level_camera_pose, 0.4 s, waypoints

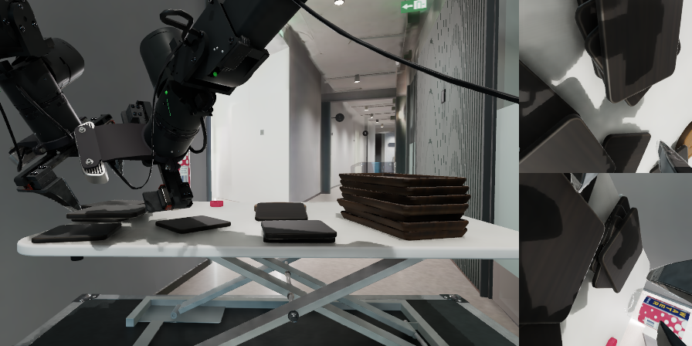R -172 30 490, -53 57 63, -37 -82 43, 88. L -250 40 507, 23 82 53, 32 -57 75, 88. Camera 107, 0 4 100, 100 0 0
R457508372447557563463418543088 L438510377523582553532443575088

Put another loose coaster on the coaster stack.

R478504369444554563467416542088 L467507375530581551533442574088
